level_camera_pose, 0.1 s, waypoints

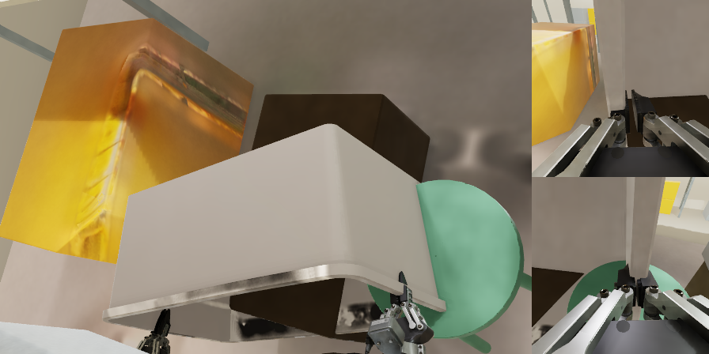R -377 940 173, -10 32 94, 99 -7 13, 5. L -945 979 154, 9 30 95, 99 -8 -7, 6. Camera 710, -54 78 33, 82 57 0
R406735293490532594599493513005 L264745288509530595599492493006

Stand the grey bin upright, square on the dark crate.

R406725303489549587599495515001 L261735293507547588599490497000
